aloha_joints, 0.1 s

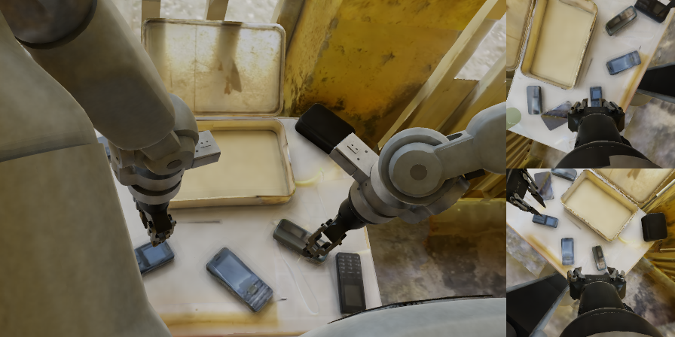R joints -135 -59 71 126 139 -24 39, 314 -102 111, 11 9 -99, 63 -78 0, 80. L joints 126 74 -45 -113 -104 24 5, 353 180 73, -1 0 -100, -94 -34 1, 36. Camera 5 206 861, 50 -23 -83, -13 -97 19
[2.200, 1.291, -0.783, -1.964, -1.818, 0.423, 0.092, 0.35, -2.353, -1.035, 1.244, 2.202, 2.420, -0.427, 0.686, 0.79]

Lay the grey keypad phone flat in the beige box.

[2.196, 1.281, -0.776, -1.977, -1.826, 0.421, 0.079, 0.68, -2.354, -1.036, 1.245, 2.202, 2.420, -0.427, 0.687, 0.78]
